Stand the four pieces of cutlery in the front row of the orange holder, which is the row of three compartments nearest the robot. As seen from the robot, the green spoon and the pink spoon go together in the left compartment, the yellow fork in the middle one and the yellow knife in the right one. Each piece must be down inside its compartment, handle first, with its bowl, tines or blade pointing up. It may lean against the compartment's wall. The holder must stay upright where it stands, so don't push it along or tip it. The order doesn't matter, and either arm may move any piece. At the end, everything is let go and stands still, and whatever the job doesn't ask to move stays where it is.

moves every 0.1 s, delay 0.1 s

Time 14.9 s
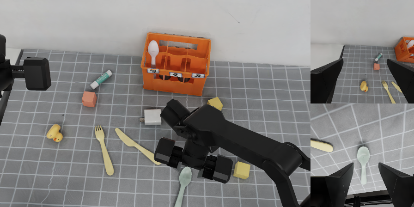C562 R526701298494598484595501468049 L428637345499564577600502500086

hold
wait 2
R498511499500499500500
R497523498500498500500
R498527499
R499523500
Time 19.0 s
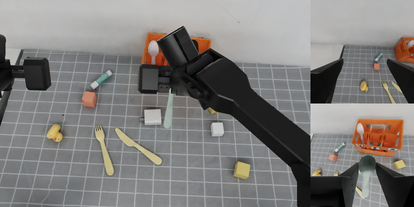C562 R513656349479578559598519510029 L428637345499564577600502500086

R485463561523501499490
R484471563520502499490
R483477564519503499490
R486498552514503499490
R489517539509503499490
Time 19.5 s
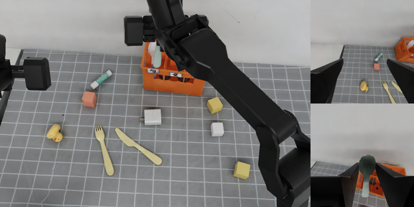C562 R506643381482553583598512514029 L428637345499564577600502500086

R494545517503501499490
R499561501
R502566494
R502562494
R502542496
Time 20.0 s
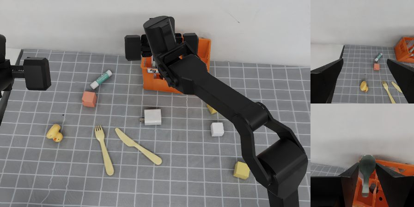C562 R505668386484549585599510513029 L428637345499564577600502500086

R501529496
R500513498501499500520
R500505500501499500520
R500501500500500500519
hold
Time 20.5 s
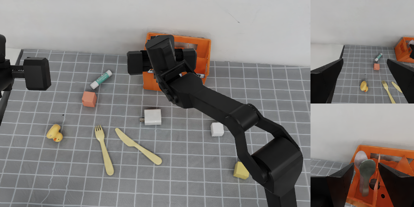C562 R505678385483549586599509514049 L428637345499564577600502500086

hold
hold
hold
R503492488500499500500 L508515498493500496460
R505483475500498500500 L516529496487499492460
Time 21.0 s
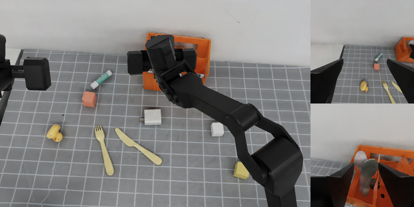C562 R505678384483549586599509514047 L429638345499565576600501500079

R520477461499496499500 L526547493479498489474
R533475454497496497500 L531557491474497487495
R547479457496497496500 L534562490470496488509
R553484462495497495500 L533562489470495490500
R557487464494498495500 L533561489470493494500
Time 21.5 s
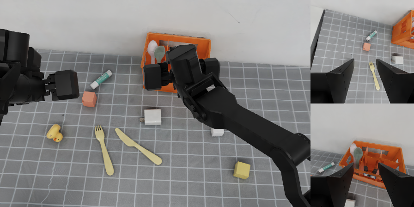C562 R519667365481553583598507519047 L442663340510589544599485508043

R558488464494500495500 L533561489470492496500
R557488465494501495500 L534560488470492499500
R557488465494502496500 L533559488470491501500
R558486465494503497500 L527548491476492503500
R559487464494505497500 L521537493482494503500
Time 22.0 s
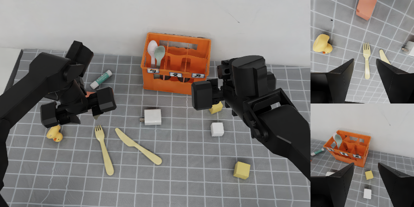C562 R547659346485562577599502517047 L458694333508600495596494528043

R558488464494507498500 L510519497491497502500
R557488464494509498500 L503506499497499501500
R547490471495509499500
R536492477496507500500
R517495488498503501500
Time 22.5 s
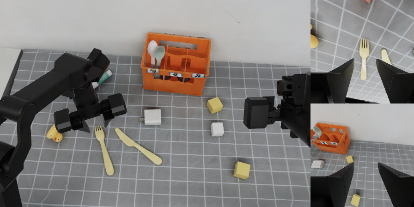C562 R574653328497570572600501504047 L462701332506598483594500533043

R505498496
hold
hold
hold
L500511501
L499522503
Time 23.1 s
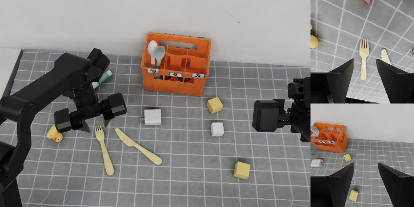C562 R576652326497570571600501502047 L462702332506598484595500533043

L499526502
L500523501
L500515500
L500509500
L500504499499500501460
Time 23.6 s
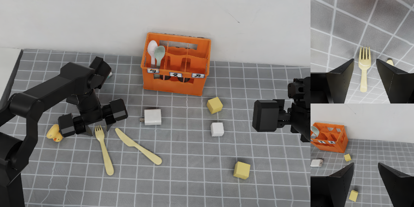C562 R576652326497570571600501502047 L462711333506599484594500533043

L500502500499499501460
L500498500500500500472
L500496499500500500482
L500486499500500500482
L500476499500500500482
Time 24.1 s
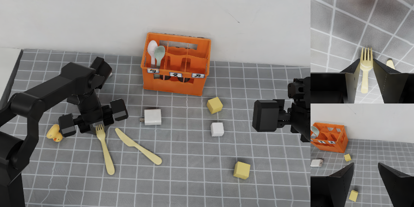C562 R576652326497570571600501502047 L462710333505598483595500533020

L500482500
L499495499
hold
hold
hold
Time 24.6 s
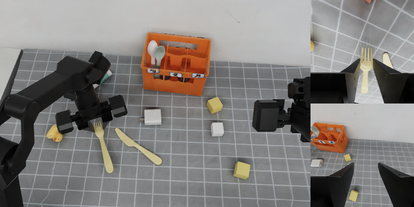C562 R576652326497570571600501502047 L462705332505598483595500533020

hold
L502483502505503500490
L503466504511506500490
L514448516521512500490
L523441525527517500490
L532440533532518500490
L533443535532517500490
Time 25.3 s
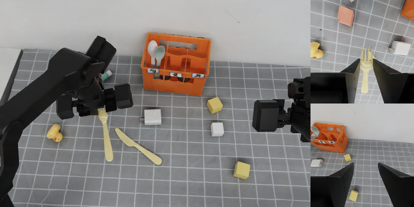C562 R576652326497570571600501502047 L469684339506599513599492513020

L536445537532515500490
L537446538531513499490
L538450539530510499490
L540452541529508499490
L543457543527506498490
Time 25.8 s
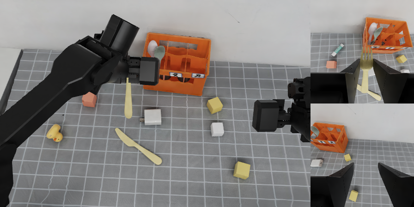C562 R576652326497570571600501502047 L488658358517579559598490485020

L545461544525504498490
L546467546522502498490
L548472547519502497490
L541489539515502498490
L532504531511501498490
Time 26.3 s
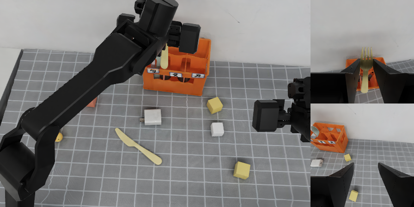C562 R576652326497570571600501502047 L512642380525550583597494475020

L518534514506500499490
L508557503
L503567496
L502563495500501500490
L502546496
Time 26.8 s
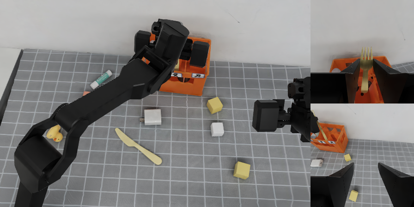C562 R576652326497570571600501502047 L519665384526543587596495474020

L501532498
L500513499500500500523
L500506500500500500523
L500501500500500500522
hold
